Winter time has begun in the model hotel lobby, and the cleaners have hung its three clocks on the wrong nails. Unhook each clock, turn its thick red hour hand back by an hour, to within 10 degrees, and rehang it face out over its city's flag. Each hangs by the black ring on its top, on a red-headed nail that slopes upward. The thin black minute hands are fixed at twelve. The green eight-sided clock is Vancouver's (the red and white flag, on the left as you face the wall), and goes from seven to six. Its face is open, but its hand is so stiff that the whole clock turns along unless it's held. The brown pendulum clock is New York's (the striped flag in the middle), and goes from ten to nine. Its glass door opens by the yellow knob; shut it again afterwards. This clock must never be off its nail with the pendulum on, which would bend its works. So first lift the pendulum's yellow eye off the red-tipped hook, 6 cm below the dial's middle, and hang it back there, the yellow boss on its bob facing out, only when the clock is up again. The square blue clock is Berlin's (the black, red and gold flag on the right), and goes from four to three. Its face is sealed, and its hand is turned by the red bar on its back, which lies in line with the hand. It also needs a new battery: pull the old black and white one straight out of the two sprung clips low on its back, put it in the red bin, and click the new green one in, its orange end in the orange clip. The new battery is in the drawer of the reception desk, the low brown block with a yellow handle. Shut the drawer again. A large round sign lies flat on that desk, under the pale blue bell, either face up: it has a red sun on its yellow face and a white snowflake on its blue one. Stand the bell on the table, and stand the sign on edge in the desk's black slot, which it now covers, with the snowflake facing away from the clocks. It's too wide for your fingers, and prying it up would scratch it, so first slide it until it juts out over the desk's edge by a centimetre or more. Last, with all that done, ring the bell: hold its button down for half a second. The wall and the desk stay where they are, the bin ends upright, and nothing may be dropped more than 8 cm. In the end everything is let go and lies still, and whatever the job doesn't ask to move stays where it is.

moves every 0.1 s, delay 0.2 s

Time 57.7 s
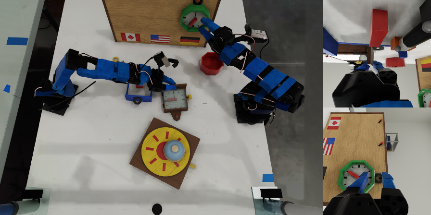C568 R527607356432499573499600501023 L512651332584554509512499401006

hold
L503486504505502498496
L506471508510504496496
L508460519523507492496
L510451528534510487496
L501450528537509488496
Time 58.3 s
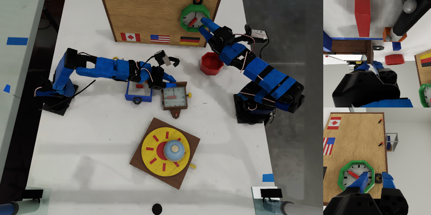C568 R527607356432499573499600501023 L512647335584553511507510401006

L493450525538507489496
L485452522539505491496
L480456522539502493496
L479457519539501494496
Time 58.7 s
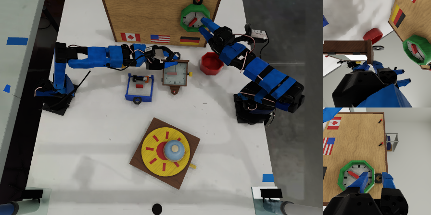C568 R527607356432499573499600501023 L511628346592531523499561421006

L479457517539499496496
L478458517539497497496
L477458518539494498496
L486470522525492498496
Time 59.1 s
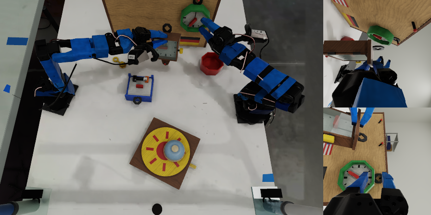C568 R527607356432499573499600501023 L503613355593512535501594467006

L494482526512492498496
L498489516506495498496
L499492504502499498496
L500494499
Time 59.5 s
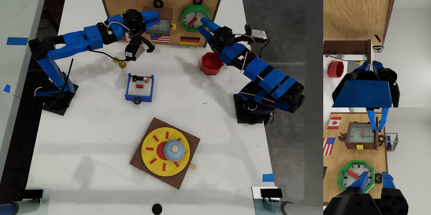C568 R527607356432499573499600501023 L498604364589500546502600497006

L500493498
L500493498
L500494498
L500495499
L500496499
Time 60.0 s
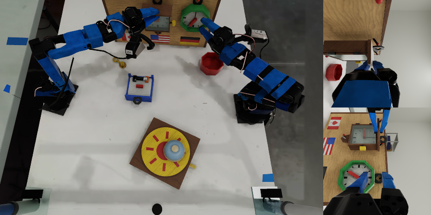C568 R527607356432499573499600501023 L497603365588499547503600498006

L500497499
hold
hold
hold
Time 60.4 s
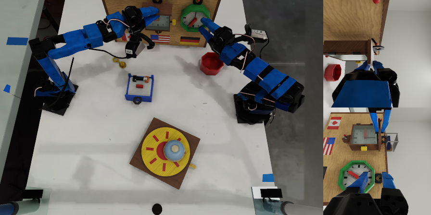C568 R527607356432499573499600501023 L497603365588498547503600498006

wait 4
L504502498501501500496
L507504496501502501496
L506505497
L503505500
L501503506500498501496
L500504512499497501496
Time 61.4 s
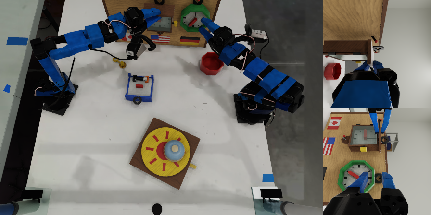C568 R527607356432499573499600501023 L499603364589498545503600499006

L500504512499497501496
L500504512499497501496
L501507510499497501496
L501510512499497501496
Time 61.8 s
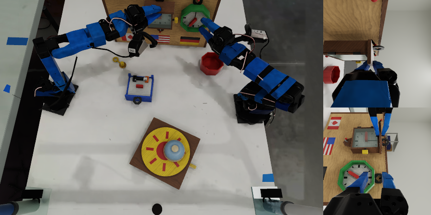C568 R527607356432499573499600501023 L499602367588497547504600500006

L500514511499497502496
L498518510499497502496
L497516510499497502496
L497514510498497503496
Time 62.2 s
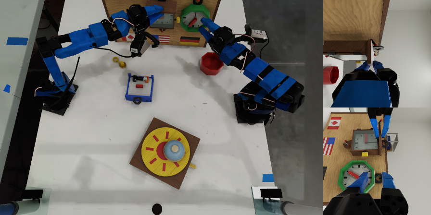C568 R527607356432499573499600501023 L500602367588495547506600501006

L497513510498497503496
L497513510498497503496
L497513510498497504496
L497513510498497504496
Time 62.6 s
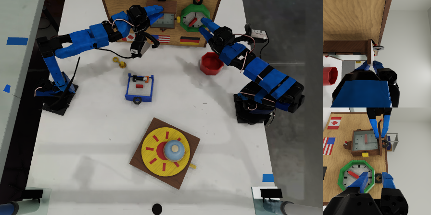C568 R527607356432499573499600501023 L500603367588493547507600502006

L497512509498497503496
L498510508498498503496
L498509507498498503496
L498507507499498502496
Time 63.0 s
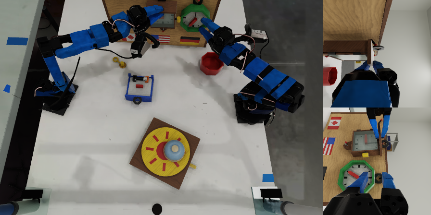C568 R527607356432499573499600501023 L501603367588492547508600502006

L498506506
L498505505
L498502505
L498502504
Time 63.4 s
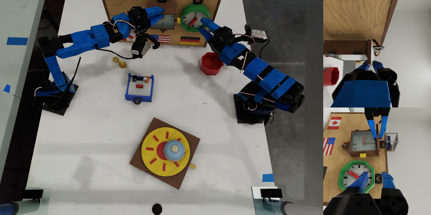C568 R527607356432499573499600501023 L501604367588494547506600502006

L498501503
L498501503
L498501502
L499501502
L499501502
L499501502
hold
L506493488501504498496
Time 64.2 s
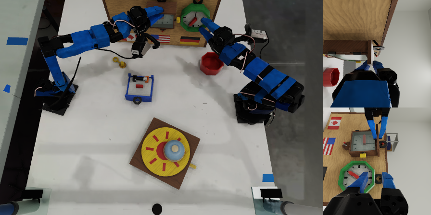C568 R527607356432499573499600501023 L500605370587495550505600501006

L505494490501503499496
L505495491501503499496
R497499510501502500500 L504495491501503499514
R495497521501505501500 L504495492501502499509
R496494523502505502500 L505503491500503500511
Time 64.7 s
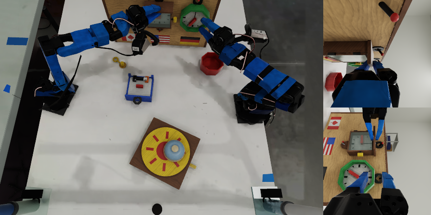C568 R527609357432501574500600499023 L499607372586497552504600500006

R496494521502504502500 L505511490500503500505
R497496512 L497507481500505500500
R499495503 L490500472500506500500
R500495500 L485502462490508498500
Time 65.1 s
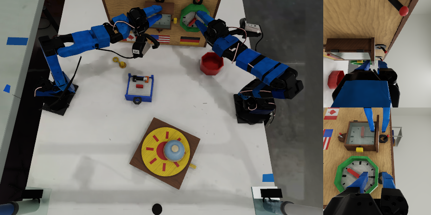C568 R525609365437502578501600498023 L499609370587499550502600499018

R500496501 L481508458479509496500
R500496500 L481513459470509497500
R500496500 L482515463465507498500
R500497500 L483517463463506499500
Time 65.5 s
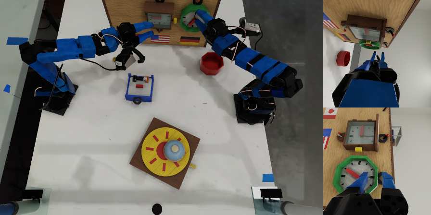C568 R525609366437501578501600499023 L492612355592505540504598479018

R500497500 L483517463463505500500
L482516463463505503500
L481516463464504504500
L481516462464504506500
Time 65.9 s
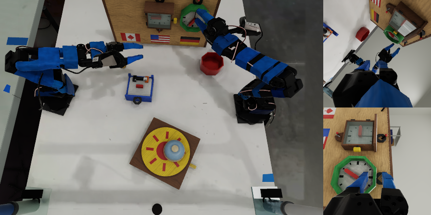C568 R525608366437500578500600499023 L485619340594523525501571430018

L481516461465503508500
L480516461465503511500
L480517461466502513500
L489509477482502507500
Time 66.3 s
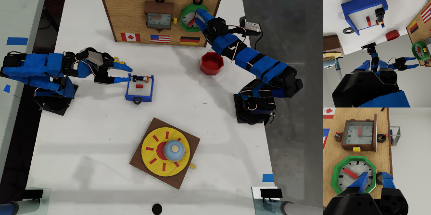C568 R525608366437500578500600500023 L477626324591541503493524403018

L497502493496502501500
L499499498
L499499498
L500499498
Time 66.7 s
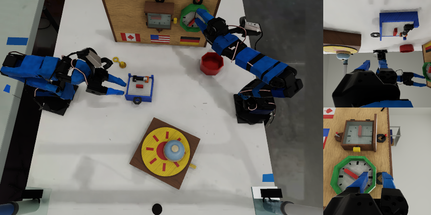C568 R525608366437500578500600500023 L473630317587548492490500400018

L500500498
L500500498
hold
hold
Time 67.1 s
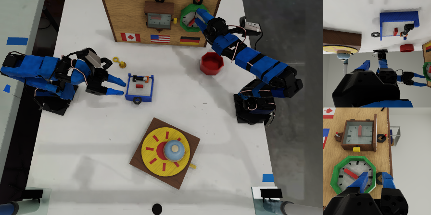C568 R525608366437500578500600500023 L473630316587548491490500401018

hold
R499500506500501500500
R497500512500502500500
R496500514
R496499514500502500500
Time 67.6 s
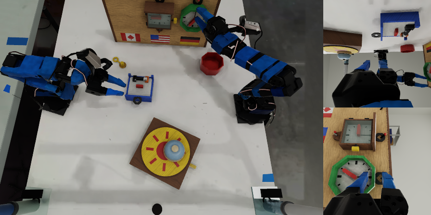C568 R524608368438500578500600500023 L473630316587548491490500401018

R498498510500502499490
R498496506499501499490
R499498503499500499480
R500500501500500500485
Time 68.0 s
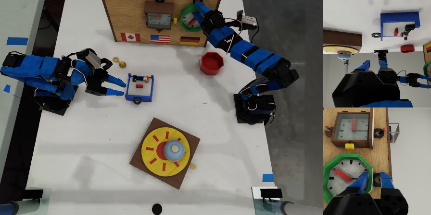C568 R523607372440499580499600500018 L473630316587548491490500401018

R500500500500500500494
R500501500500500500495
R500501500500500499495
R499494498500499500495
R497487495501498501495
R497489496
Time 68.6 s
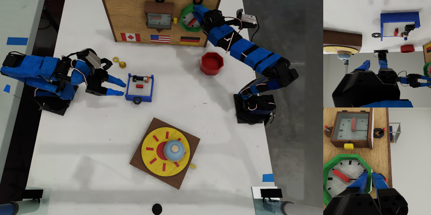C568 R523607373440501580500600499006 L473630316587548491490500401018

R498491497502499502495
R499494497
R499496498
R499496498
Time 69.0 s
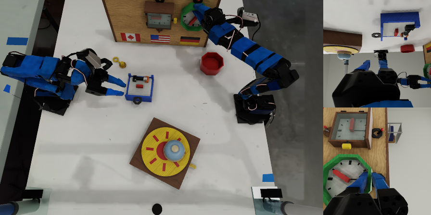C568 R523605373440502580501600499006 L473630316587548491490500401018

R499496498
R499497498
R499497498
R499498499
hold
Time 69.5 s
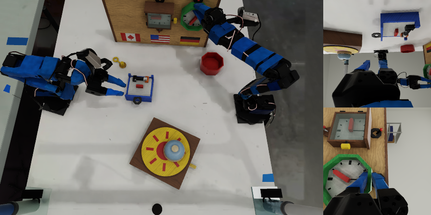C568 R523605372440501580500600499006 L473630316587548491490500401018

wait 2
R501498501
R503499502500501500495
R501496495500499500495
R499493488500497500495
